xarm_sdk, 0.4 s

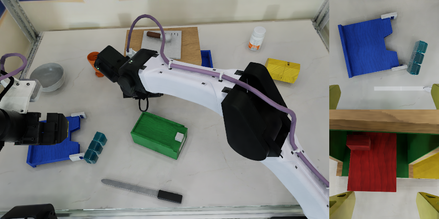R 401 99 64, 59 -3 -81, 2 -100 5, 61. L 198 315 180, 41 3 -91, -1 -100 -4, 93. Camera -41 14 619, 54 4 -84, -1 -100 -5
right.set_servo_cartesian([400.6, 98.9, 64.1, 176.7, -35.9, 3.1])
right.set_gripper_position(558)
left.set_servo_cartesian([198.5, 315.2, 180.4, -177.4, -24.2, -1.6])
left.set_gripper_position(850)

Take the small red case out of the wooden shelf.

right.set_servo_cartesian([413.9, 106.2, 58.0, 178.9, -37.3, 0.6])
right.set_gripper_position(548)
left.set_servo_cartesian([198.6, 315.2, 180.5, -177.4, -24.3, -1.6])
